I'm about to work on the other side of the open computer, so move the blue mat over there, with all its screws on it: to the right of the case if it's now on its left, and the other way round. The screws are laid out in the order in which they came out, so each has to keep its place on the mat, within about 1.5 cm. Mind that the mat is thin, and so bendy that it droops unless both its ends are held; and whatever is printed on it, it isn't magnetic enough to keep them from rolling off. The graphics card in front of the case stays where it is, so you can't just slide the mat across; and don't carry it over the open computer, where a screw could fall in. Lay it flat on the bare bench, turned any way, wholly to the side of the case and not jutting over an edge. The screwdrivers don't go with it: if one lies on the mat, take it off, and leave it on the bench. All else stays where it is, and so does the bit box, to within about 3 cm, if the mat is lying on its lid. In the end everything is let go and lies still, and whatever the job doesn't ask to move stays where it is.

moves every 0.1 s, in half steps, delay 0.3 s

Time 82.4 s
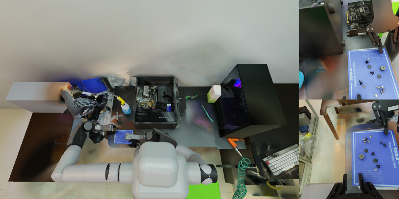C566 R449806289430571492504515599023e566771259 L424807317565576507495513401023e379716242

hold
hold
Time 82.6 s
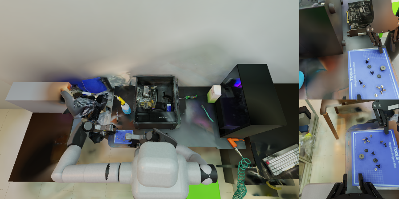C566 R449806289430571492504515599023e566771259 L424806317565576507495513401023e379716242

hold
R500502500
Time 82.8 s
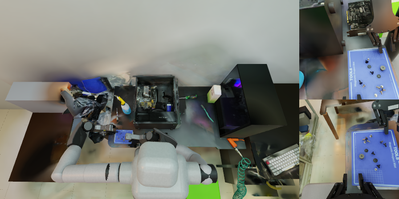C566 R449806289430571492504515599023e566771259 L424807316565576507495513401023e379716242

R500504500500498502500
R500506498
R502508500
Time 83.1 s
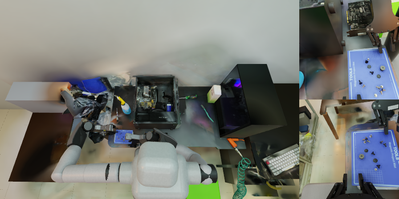C566 R449806290430571492504515599023e566771259 L424807316565576507495513401023e379716242

R502508500
R502508500
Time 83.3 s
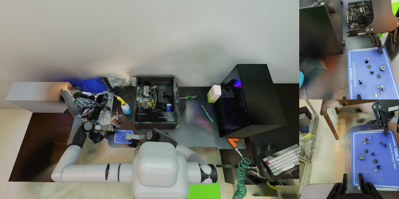C566 R449807290430571492503514599023e566771259 L424807316565576507495513401023e379716242

R502508498
R502510498
